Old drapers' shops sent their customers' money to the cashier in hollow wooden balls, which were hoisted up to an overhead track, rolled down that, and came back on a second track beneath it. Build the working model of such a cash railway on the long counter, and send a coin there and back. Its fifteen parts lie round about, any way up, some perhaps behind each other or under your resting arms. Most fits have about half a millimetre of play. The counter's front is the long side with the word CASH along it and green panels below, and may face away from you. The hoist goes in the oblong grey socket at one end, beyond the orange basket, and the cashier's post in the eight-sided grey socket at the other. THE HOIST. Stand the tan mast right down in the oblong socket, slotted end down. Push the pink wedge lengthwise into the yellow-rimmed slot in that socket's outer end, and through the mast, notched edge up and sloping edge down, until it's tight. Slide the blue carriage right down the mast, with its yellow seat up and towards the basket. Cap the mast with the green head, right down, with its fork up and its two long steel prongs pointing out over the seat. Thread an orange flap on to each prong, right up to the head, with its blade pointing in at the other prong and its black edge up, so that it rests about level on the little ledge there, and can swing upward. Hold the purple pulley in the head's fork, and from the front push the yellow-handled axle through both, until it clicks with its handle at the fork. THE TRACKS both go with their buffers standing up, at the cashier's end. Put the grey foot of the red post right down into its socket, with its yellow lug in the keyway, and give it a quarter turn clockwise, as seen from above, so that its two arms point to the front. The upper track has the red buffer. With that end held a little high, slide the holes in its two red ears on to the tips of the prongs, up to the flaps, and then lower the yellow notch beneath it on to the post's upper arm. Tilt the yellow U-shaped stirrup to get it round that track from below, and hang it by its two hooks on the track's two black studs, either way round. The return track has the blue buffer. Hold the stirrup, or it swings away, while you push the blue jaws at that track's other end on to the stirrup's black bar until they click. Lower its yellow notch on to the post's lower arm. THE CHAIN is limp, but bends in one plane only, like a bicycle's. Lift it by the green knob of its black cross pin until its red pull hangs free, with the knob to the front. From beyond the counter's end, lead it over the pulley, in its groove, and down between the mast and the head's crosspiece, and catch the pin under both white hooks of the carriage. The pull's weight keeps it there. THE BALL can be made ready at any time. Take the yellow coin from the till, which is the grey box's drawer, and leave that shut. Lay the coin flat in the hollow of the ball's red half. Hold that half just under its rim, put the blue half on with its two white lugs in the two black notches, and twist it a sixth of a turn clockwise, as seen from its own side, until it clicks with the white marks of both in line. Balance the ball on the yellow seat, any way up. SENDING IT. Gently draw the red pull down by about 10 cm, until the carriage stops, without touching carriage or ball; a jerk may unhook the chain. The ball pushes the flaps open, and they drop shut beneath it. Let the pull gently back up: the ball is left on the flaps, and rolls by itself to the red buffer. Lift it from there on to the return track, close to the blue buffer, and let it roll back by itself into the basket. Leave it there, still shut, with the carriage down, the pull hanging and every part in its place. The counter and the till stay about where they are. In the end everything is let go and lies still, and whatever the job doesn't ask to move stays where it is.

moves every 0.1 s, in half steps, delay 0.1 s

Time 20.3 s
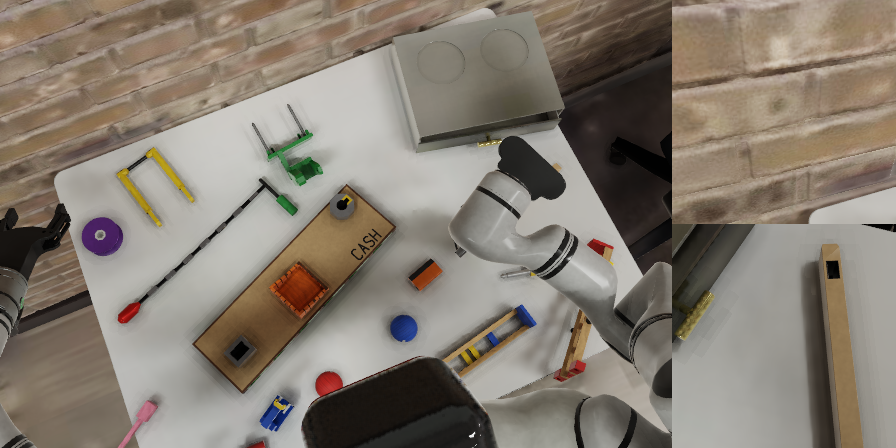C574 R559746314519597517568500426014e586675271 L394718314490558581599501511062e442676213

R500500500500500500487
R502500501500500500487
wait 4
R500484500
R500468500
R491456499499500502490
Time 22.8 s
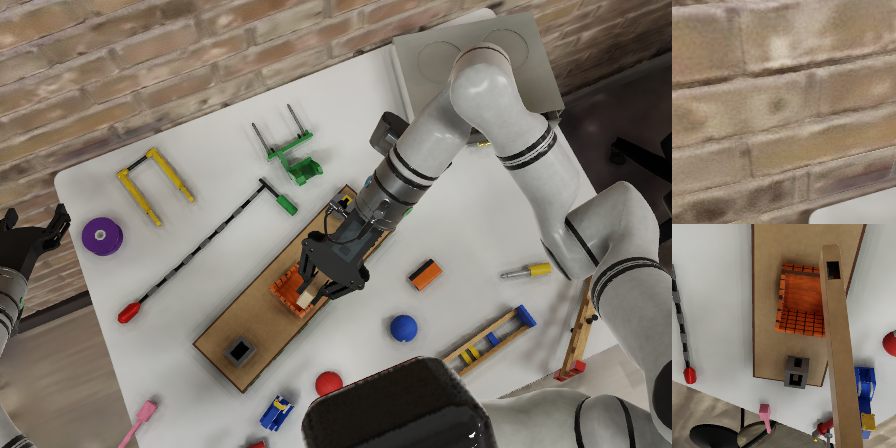C574 R489694279446565447579516440014e567663291 L394718314490558581599501511062e442676213

R405434452452506524490e465500495
R421462460457504515490
R435486461460502510490
R450512463470500507490
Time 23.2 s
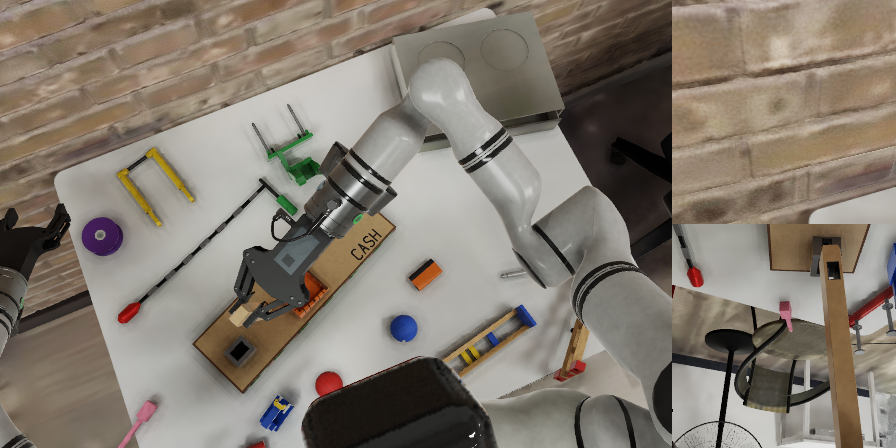C574 R472684271436537433574507433014e559664290 L394718314490558581599501511062e442676213

R459530464476498504490
R477534476487498501490e486496500
R490530486e500496504
R497516501
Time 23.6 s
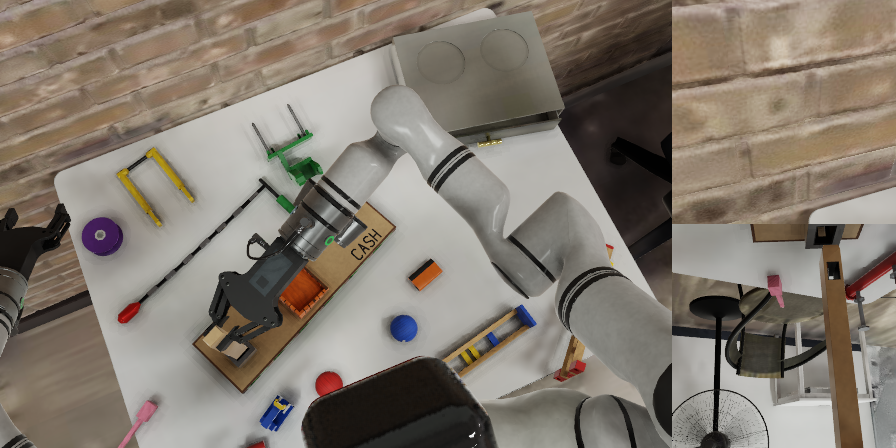C574 R465690265436526428575500434014e554664288 L394718314490558581599501511062e442676213

R499506502
hold
hold
hold
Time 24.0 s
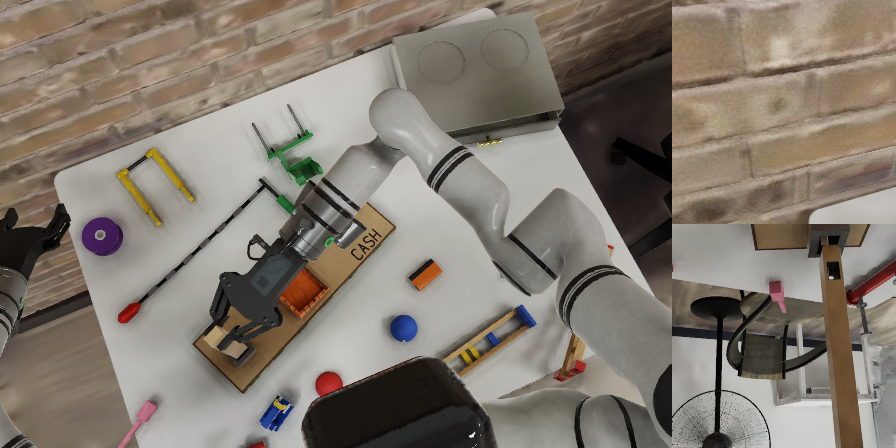C574 R465691266436526428575499433014e554664288 L394718314490558581599501511062e442676213

hold
R500506500
R500512500499502502490
R500508500
R499508497
